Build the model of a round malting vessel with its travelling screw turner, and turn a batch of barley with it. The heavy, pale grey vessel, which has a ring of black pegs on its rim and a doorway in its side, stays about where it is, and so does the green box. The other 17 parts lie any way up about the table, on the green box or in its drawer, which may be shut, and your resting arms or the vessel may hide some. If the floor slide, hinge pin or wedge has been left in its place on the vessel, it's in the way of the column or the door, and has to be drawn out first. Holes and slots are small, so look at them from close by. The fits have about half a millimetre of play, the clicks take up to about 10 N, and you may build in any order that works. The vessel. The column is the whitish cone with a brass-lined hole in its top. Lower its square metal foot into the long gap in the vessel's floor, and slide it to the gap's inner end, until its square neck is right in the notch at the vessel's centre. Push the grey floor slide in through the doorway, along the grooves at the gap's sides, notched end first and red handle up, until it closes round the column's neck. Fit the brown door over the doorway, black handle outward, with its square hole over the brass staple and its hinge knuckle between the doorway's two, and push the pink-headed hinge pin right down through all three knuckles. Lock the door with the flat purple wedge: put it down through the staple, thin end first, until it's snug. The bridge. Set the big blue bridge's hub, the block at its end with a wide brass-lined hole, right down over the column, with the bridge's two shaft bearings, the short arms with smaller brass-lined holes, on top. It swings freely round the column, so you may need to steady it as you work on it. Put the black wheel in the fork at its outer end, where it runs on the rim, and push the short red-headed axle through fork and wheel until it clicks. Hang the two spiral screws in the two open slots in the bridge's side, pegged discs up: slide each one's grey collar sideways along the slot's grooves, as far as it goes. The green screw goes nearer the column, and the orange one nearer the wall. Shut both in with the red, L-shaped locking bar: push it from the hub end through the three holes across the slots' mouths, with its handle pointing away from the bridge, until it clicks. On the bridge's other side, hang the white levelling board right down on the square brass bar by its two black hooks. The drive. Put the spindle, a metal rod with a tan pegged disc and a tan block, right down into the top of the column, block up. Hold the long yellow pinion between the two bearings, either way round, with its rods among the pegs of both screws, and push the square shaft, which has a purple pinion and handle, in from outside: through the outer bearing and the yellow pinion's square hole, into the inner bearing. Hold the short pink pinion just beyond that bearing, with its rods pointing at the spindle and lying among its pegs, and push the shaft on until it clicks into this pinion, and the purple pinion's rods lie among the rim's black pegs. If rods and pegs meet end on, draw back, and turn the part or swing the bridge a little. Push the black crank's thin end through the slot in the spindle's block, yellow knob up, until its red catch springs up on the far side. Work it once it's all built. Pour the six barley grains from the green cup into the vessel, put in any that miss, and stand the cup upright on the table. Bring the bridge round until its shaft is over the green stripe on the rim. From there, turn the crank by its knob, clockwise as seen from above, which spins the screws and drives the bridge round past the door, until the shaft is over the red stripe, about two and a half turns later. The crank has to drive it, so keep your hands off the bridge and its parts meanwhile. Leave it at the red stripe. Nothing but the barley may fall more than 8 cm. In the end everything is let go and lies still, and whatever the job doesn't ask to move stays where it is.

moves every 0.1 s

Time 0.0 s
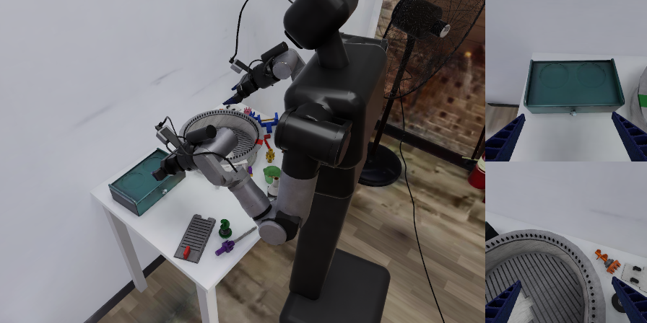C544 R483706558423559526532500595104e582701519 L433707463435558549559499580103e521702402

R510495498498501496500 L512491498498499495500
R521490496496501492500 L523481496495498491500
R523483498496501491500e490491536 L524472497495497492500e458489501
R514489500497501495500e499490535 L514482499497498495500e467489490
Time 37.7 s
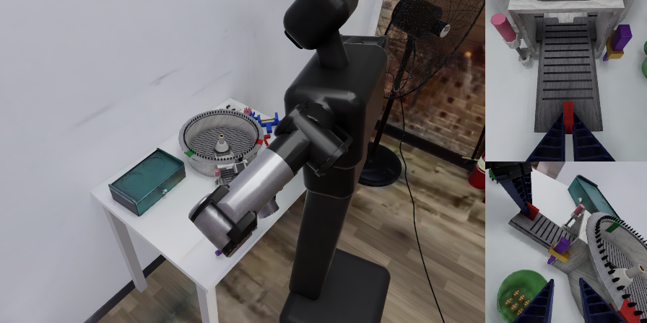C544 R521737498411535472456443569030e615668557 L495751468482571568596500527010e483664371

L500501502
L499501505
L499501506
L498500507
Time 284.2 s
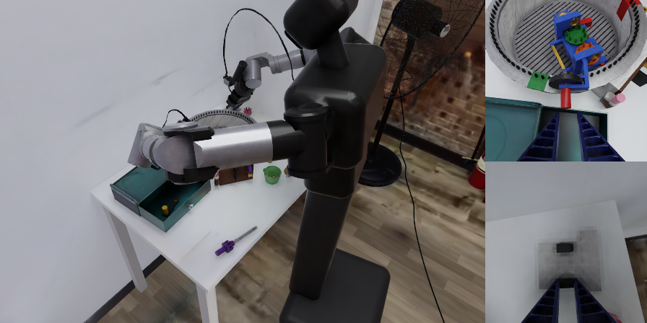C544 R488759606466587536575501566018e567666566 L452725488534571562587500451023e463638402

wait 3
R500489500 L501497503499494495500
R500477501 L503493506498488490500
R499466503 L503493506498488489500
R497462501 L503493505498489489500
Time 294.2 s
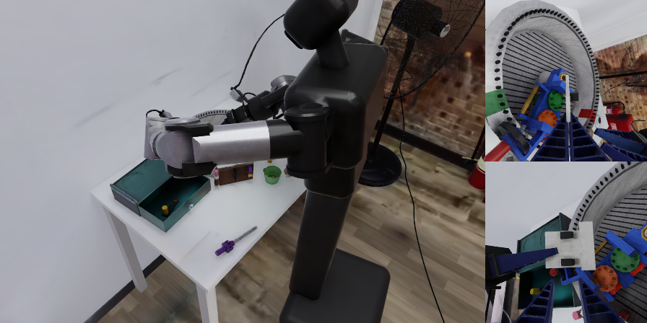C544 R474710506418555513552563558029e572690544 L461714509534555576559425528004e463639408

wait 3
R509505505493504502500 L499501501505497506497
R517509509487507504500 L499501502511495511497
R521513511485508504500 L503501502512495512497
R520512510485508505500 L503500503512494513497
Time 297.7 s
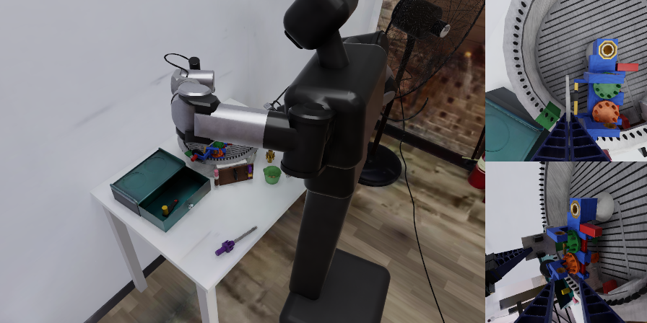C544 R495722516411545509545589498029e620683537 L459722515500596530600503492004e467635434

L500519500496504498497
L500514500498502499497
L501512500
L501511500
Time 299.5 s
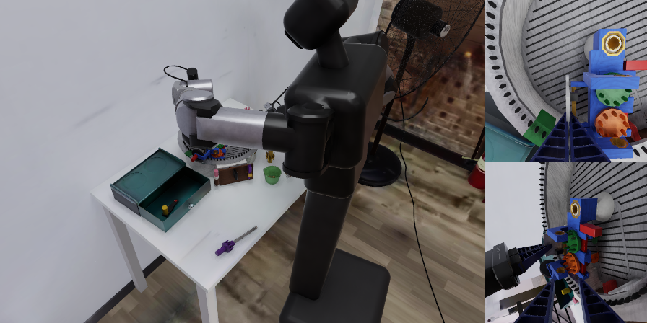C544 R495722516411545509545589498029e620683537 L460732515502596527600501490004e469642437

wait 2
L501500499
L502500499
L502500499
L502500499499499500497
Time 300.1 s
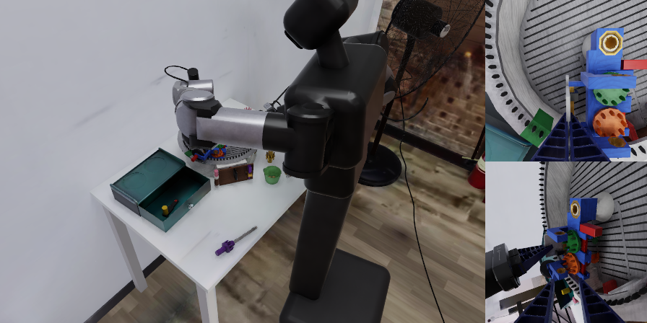C544 R495722516411545509545589498029e620683537 L460732514503596527600500491004e469642437

hold
hold
L500501500
L501503500
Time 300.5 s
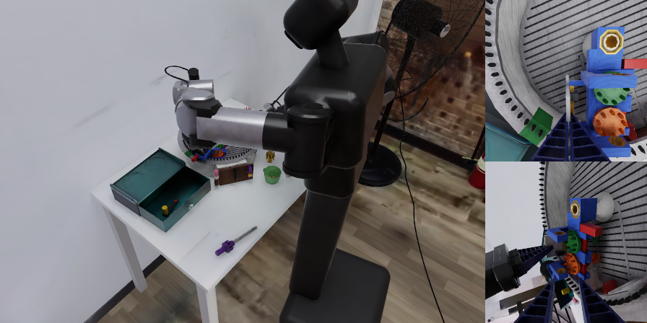C544 R495722516411545509545589498029e620683537 L460732514502596526600500491004e469642437

L501504500
L500505500
L500503500
hold
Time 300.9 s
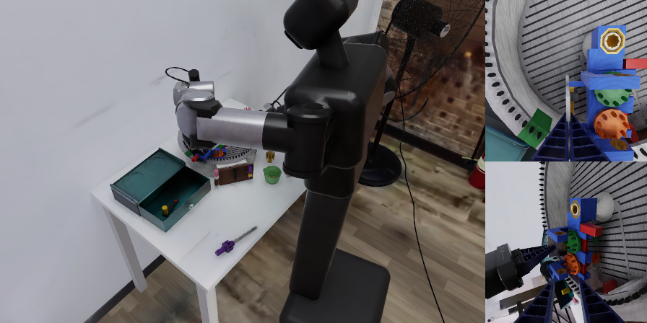C544 R495722516411545509545589498029e620683537 L461733514502596526600500491004e469642438

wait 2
L500503500
L501505500501499500497
L501505500
L501504499
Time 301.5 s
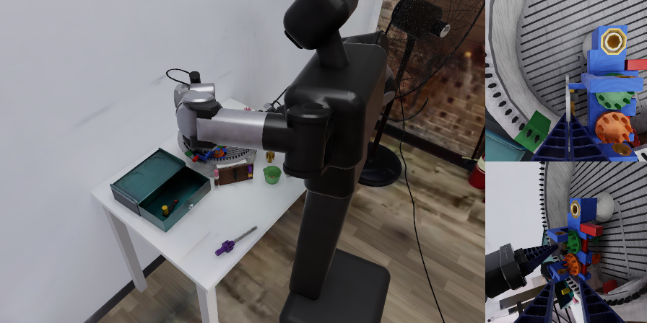C544 R495722516411545509545589498029e620683537 L461735514502596527600500492004e469643437

L500505499500499500497
L500504499
L500502499
hold
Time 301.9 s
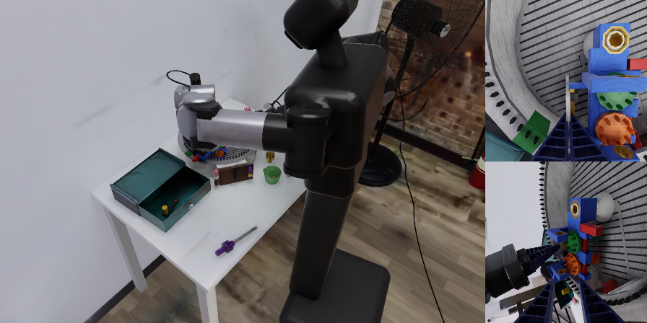C544 R495722516411545509545589498029e620683537 L461736514502596527600500493004e469644437

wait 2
L500501500500500500514
L500501500500500500509
L500500500500500500505
hold
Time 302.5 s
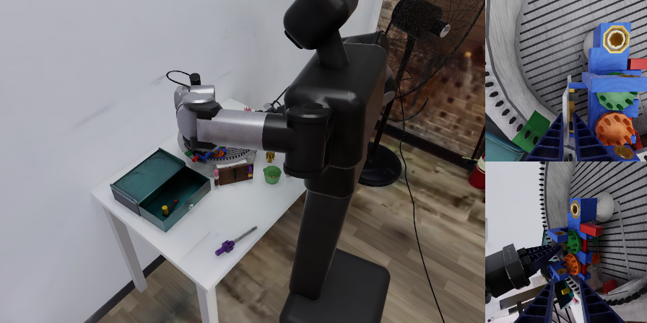C544 R495722516411545509545589498029e620682538 L461736514502596527600500493013e469643437

hold
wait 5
R512501501495499495500 L500492498
R525503503490499489500 L500485496
R529503506489498487500 L499481495
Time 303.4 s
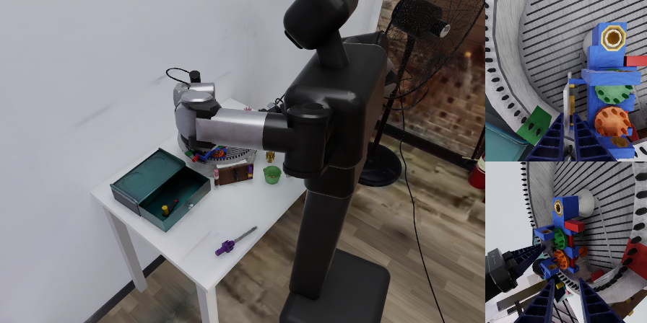C544 R502724516417555502555583490029e621675545 L461732513502596527600500493013e468641436

R528505505489498487500 L501481495
R527508506489498488500 L501488497
R528509505489498488500 L501496499
R530513506489498487505
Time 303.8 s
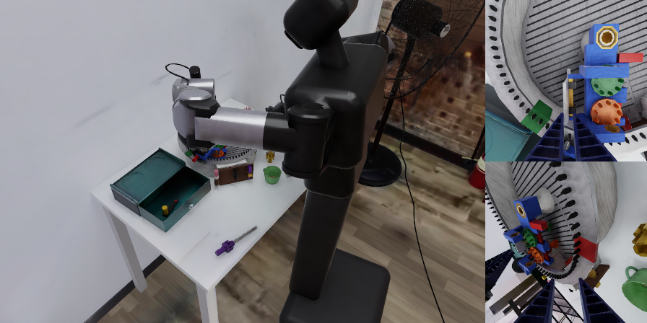C544 R514727517429569488570568477030e621658558 L461728512502596527600501492013e467639434

R530514506489498487505
R529515507489498487500
R529515506489498487500
R530517506489497486500
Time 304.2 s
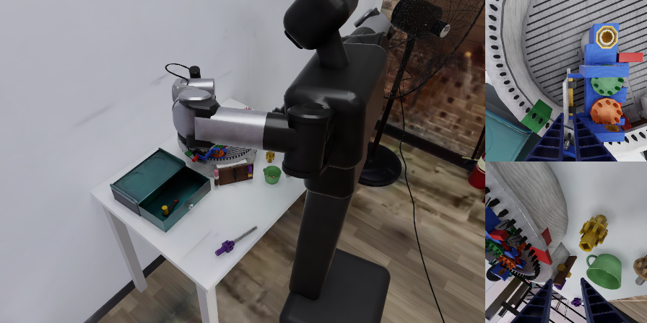C544 R527733518444578472582548469034e615641568 L461728512502596527600500493013e467639434

R530518506489497486500
R529519508489498487500e472477512
R530520508489499486500
R532522507487499485500e499507500
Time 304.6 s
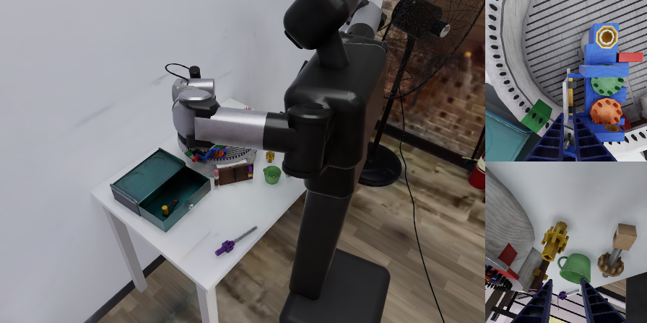C544 R535739519455581462588533467034e606634572 L461728512502596527600500493013e467639434

R533523508486499485500
R528518503485499487500e505518497
R521514501487500490500e503518497
R514512503492500494500
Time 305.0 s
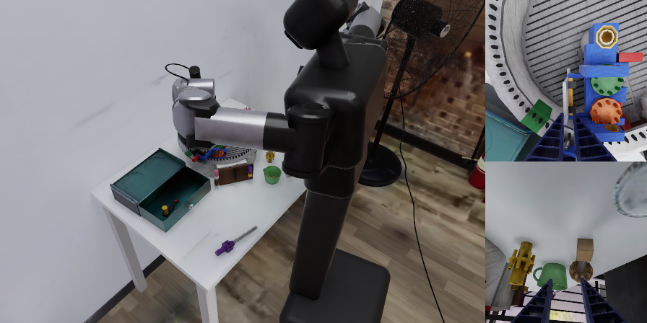C544 R546746522471580448593512465034e607639572 L461728512502596527600500493013e467639434

R510510502496500496500
R508508501497500496500
R507506499497500497500
R504504499497500498500
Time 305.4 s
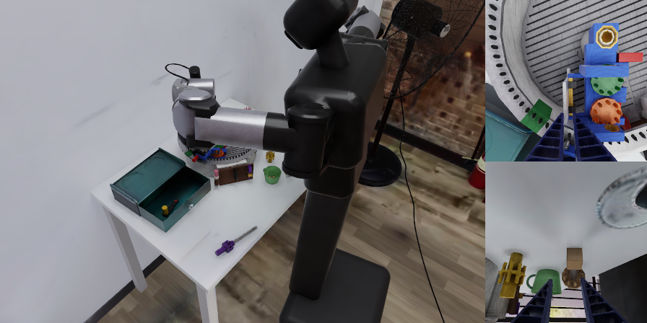C544 R549749522474579445593506465034e608642571 L461728512502596527600500493013e467639434

R505504499498500498500
R505504499498500498500
R505504498498499498500
R504504499498499498500
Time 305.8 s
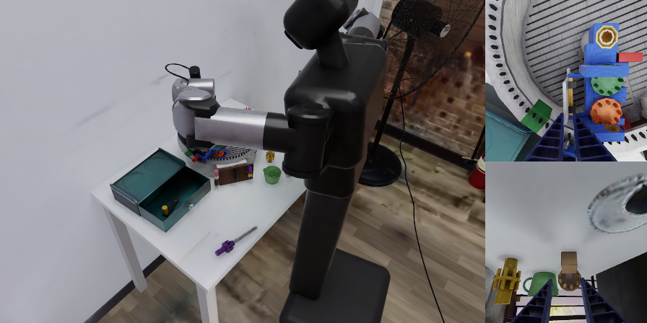C544 R551751523477578442594502465034e607644571 L461728512502596527600500493013e467639434

R503503499
R501501498
R501500497
R501500497
R501500497
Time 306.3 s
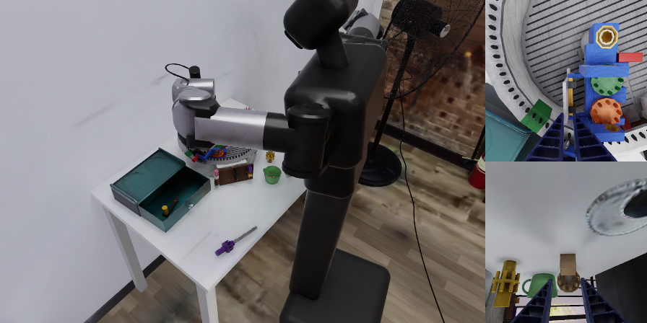C544 R551751523477578442594502465034e607645571 L461728512502596527600500493013e467639434

R501500498
hold
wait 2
R499507494
R498512490
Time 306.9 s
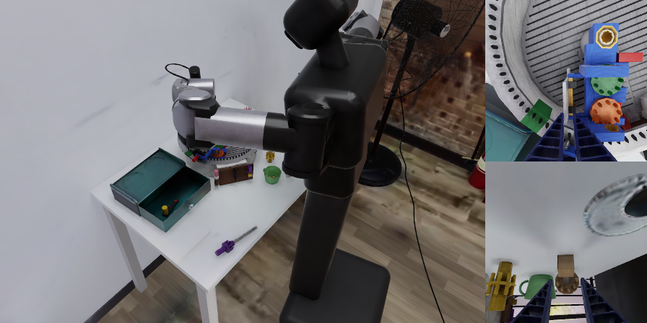C544 R552752521478578441594501466034e607646571 L461728512502596527600500493013e467639434

R497510493
R497508496501500499500
R497508496
R497507496
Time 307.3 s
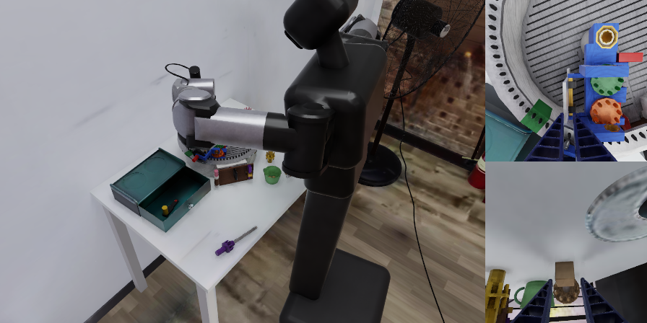C544 R551756517479578441594500466034e606650570 L461728512502596527600500493013e467639434

R498506498
R498505499
R498505499
R498505499
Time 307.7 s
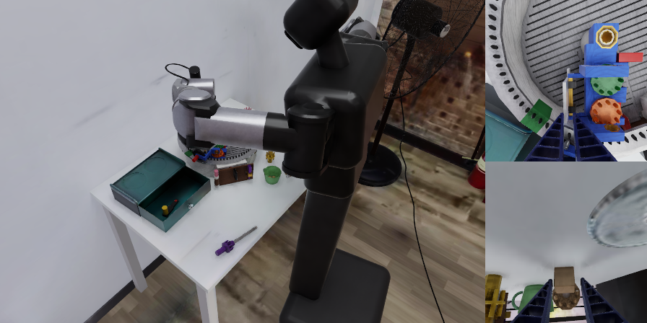C544 R550758516479578441594500466034e605652570 L461728512502596527600500493013e467639434

R498505498
R498504499
R498502501
R498501502
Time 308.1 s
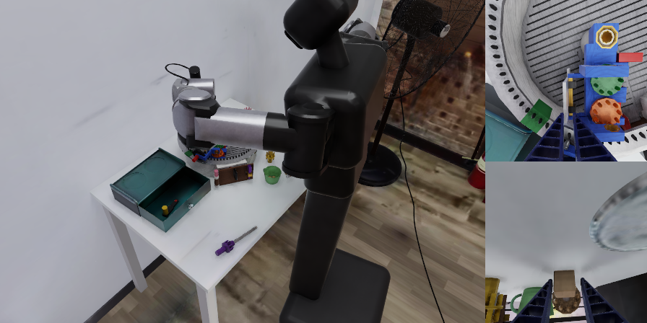C544 R550759515479578441594500466034e605653570 L461728512502596527600500493013e467639434

R499501502500500500467
R499500502500500500467
R499500502501500500480
R499500502501500500479
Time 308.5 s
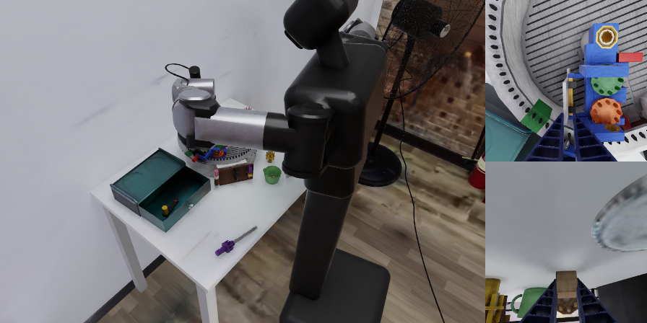C544 R550759515479578441594500466022e604654570 L461728512502596527600500493013e467639434

R500500501500500500479
hold
hold
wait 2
R499487500500500501490 L504499502505504504500
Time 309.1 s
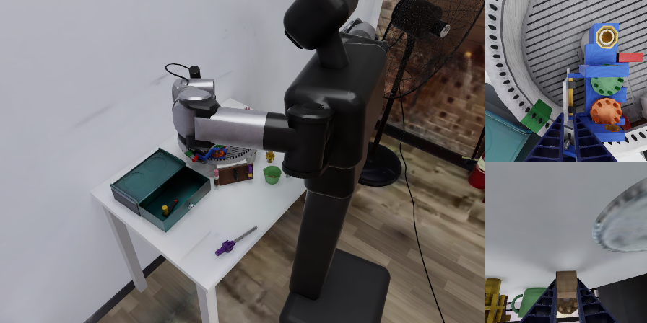C544 R550758516479578441594500466022e604652570 L461728512501596529600502492013e467639433

R499475500 L509498503510508507500
R492468501503495504490 L513499501511509507500
R487467502505491508490 L513500501510509506500
R485473502504492508490 L511500501507507505500
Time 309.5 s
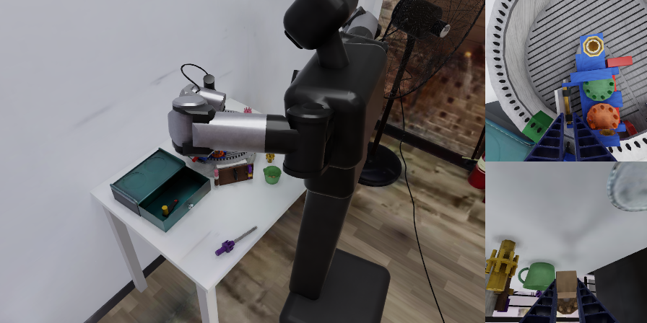C544 R547746517478579443596508473022e605643572 L464727513495590543597514482013e464638424

R486474502505491508490 L510500501507507505500
R483470502506489510490 L510499502509508506500
R485476502504491508490 L509501499507506504500
R485479502505490508490 L511500500508507505500
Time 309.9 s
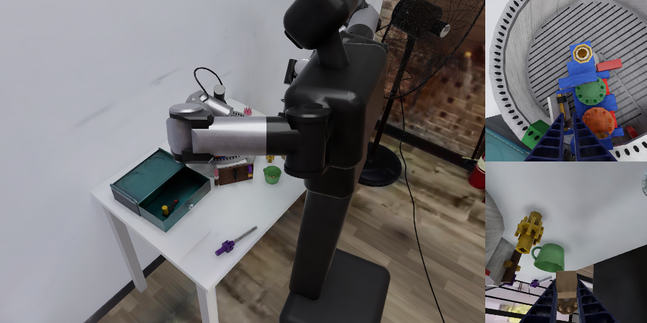C544 R541737518476581446597520487022e603635573 L467726514493583555594524475013e463639418

R482475503507488511490 L511499502511509507500
R478473504508487513490 L516500501511510507500
R479476504508487512490 L515499501511510507500
R479478504509487512490 L515497503512510507500e505526476
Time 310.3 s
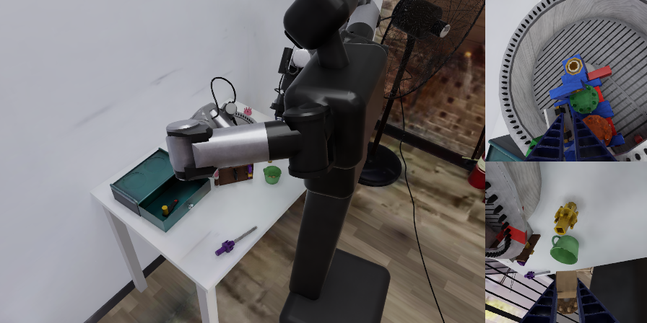C544 R533727520472583451593536508022e602630574 L472725515493572569586540468013e464646410

R478479504509487512490 L514498502512509507500e507528475
R479480503509487512490 L515499502512509507500
R478480504509487513490 L514499502512509507500
R479481504509487513490 L508500501507505503500
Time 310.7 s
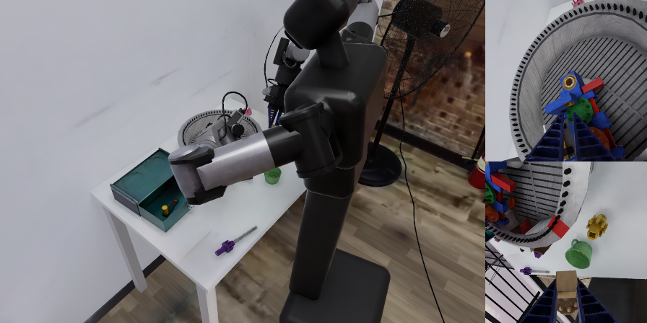C544 R524719522466583457582549531022e600627574 L477724516496559581577554465013e467656401

R479482504510488512490 L503501499
R479483503510488512490 L499498501
R479483503509488513490
R479485503509488512490
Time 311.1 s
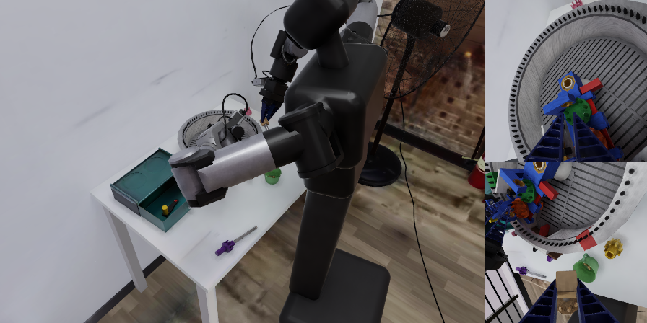C544 R516713524459583462565556551022e599625574 L478724516496558581577554465013e467657400

R478485504510489512490e497504501
R478485502510489513490
R480487502510489513490
R479488502510489512490
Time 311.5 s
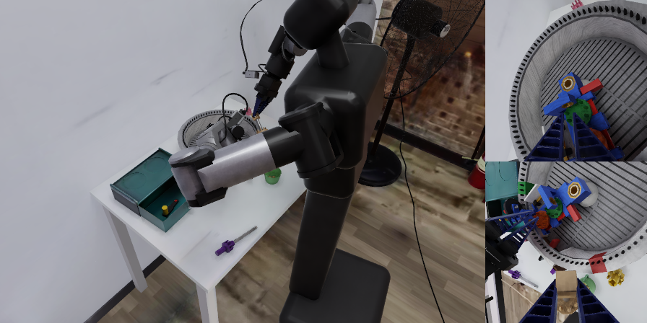C544 R509708526451581468548556567022e598626575 L478724516496558581577554465013e467656401

R478487502511489512490
R479488502511490513490
R479489501511490513490
R479490501511490512490
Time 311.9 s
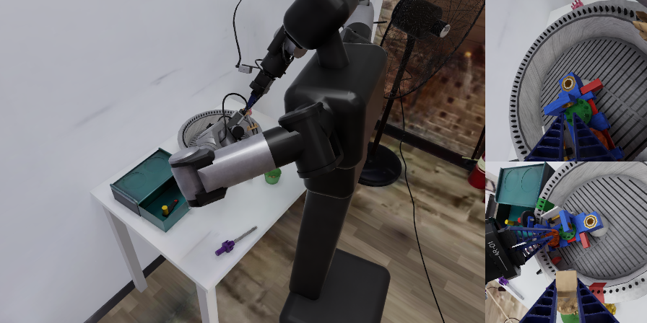C544 R499703528440576474525549584022e596629575 L477724516496558581577554465013e467656401

R479490501511490512490
R479492502511490513490
R479492502511491513490
R481496502511492512490
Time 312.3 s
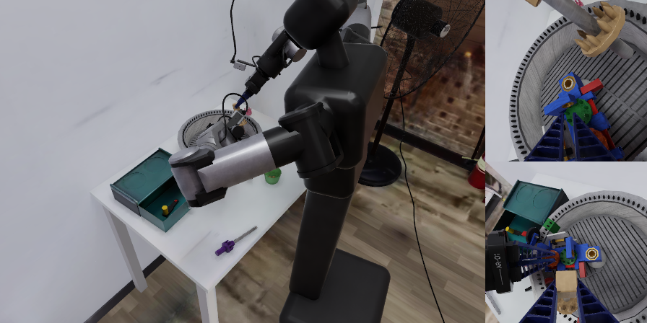C544 R490699530430568478505535594022e594632576 L477724516496558581577554465013e467656401

R481498501511491512490
R481502501511492511490
R481505502512493511490e497528498
R483509502511493511490e498530497
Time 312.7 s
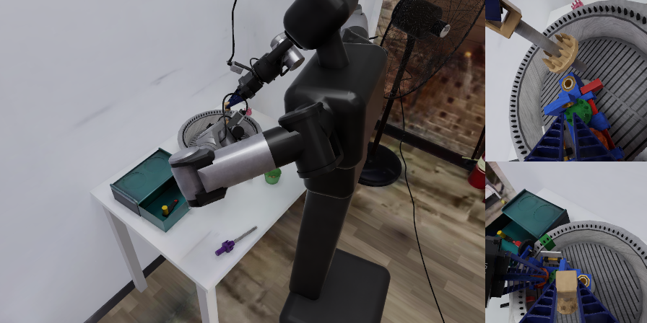C544 R482700531422560481490519598022e592640576 L477724516496558581577554465013e467656401

R484509502509495510490
R488508502507496507490
R493509500504497504490
R496509500503499503490
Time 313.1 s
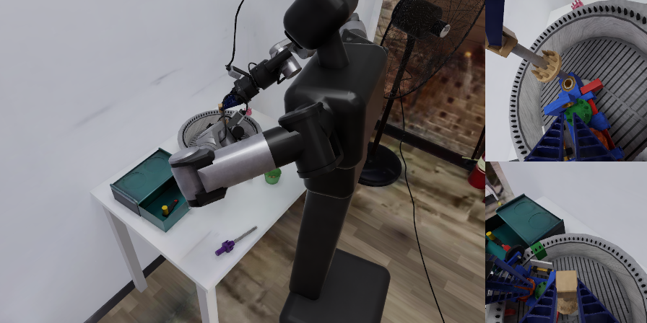C544 R477703533417552483482505598022e592648574 L477724516496558581577554465013e467656401

R498509499502499502490
R498508499501499501490
R497507500501499501490
R498506499501499502490
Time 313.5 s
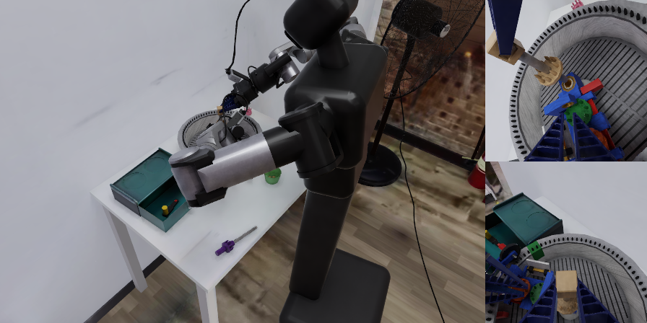C544 R476706533416551483481502598022e592652573 L477724516496558581577554465013e467656401

R498506499502499502490
R498505499
R499503499
R500502499
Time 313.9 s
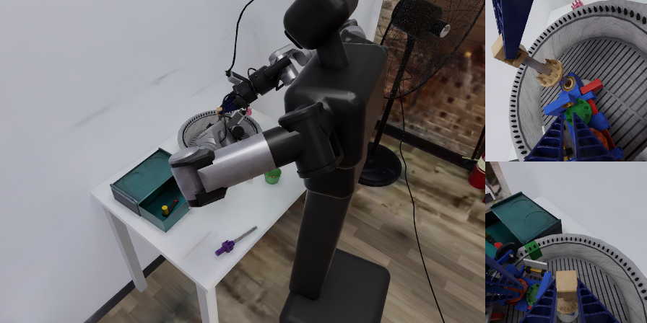C544 R475707533415550483481500598022e592654573 L477724516496558581577554465012e467656401

R500501498
R500501498
R500501498
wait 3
R500502499501499501490
R499504499502499501490
R500505499
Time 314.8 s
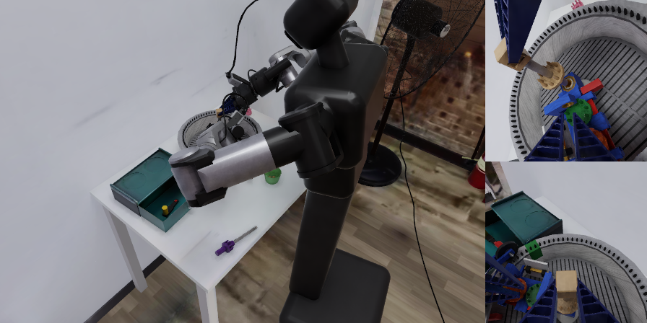C544 R475708533415550483480499598022e592655572 L477724516496558581577554465012e467656401

R500502500
hold
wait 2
R501503500
R500505500
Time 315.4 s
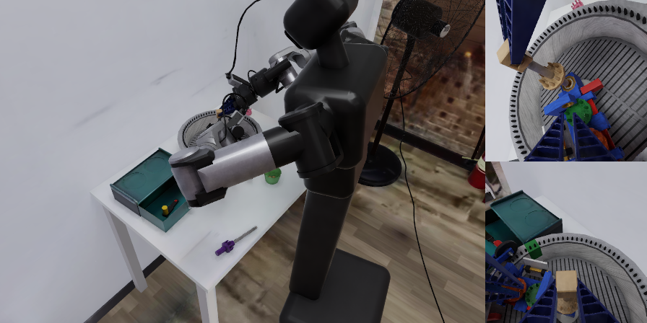C544 R475709533415550483480498598022e592656572 L477724516496558581577554465012e467656401

R500506500
R500506500
R500506500
R500506500
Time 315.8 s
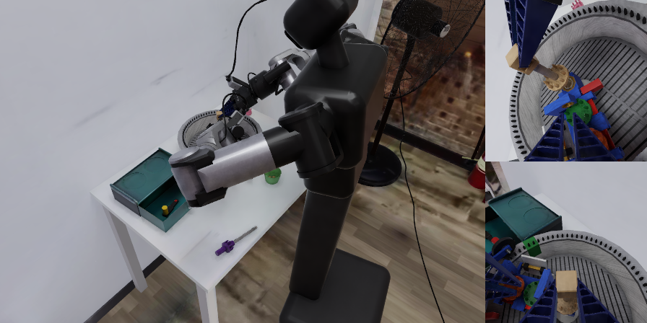C544 R475712533415550483480498598022e592657572 L477724516496558581577554465012e467656401

R500503500
hold
hold
hold
R500505500
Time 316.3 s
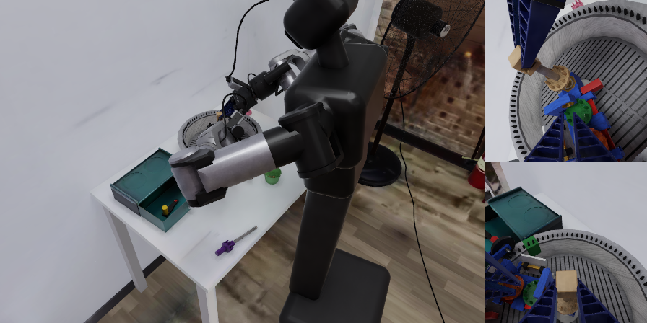C544 R475713533415550483480498598022e592658571 L477724516496558581577554465012e467656401

R500510500
R501511500
R501506500
R500505500
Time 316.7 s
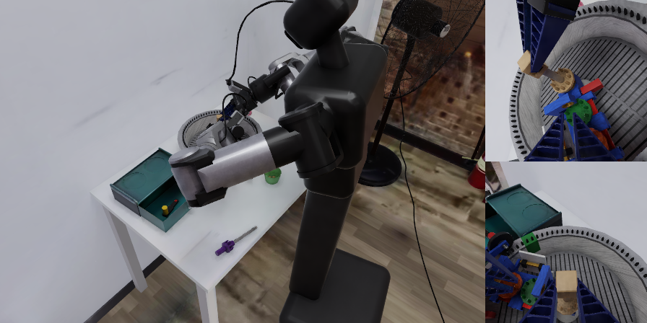C544 R475716533415550483480498598022e592660570 L477724516496558581577554465012e467656401

R500506500
R500507500
R500506500
R501506500
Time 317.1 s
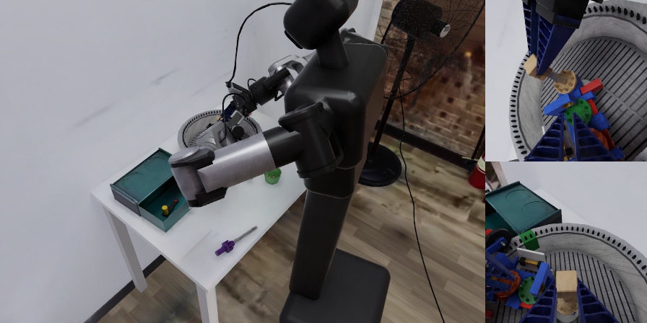C544 R475718533415550483480498598022e592661570 L477724516496558581577554465012e467656401

R500505500
R500503500
hold
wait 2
R500501500500500500514
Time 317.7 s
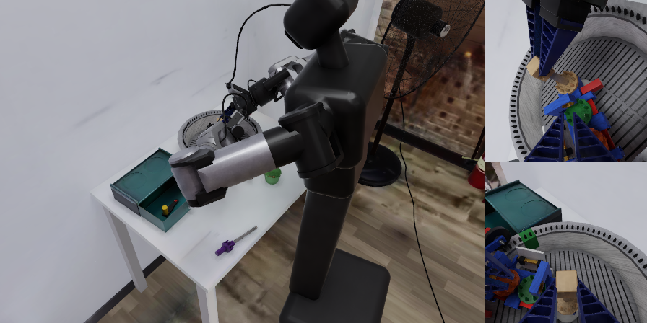C544 R475719533415550483480498598022e592662569 L477724516496558581577554465012e467656401

R500501500500500500509
R501501500500500500507
hold
hold
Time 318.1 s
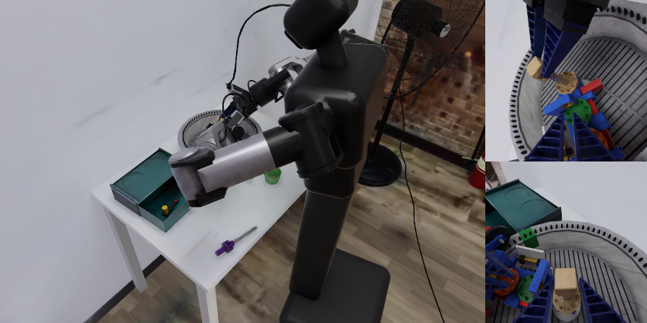C544 R475719533415550483480498598031e593662569 L477724516496558581577554465012e467656401

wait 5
R510493502
R520487505
R522488517500504499500
R520490526500507498500
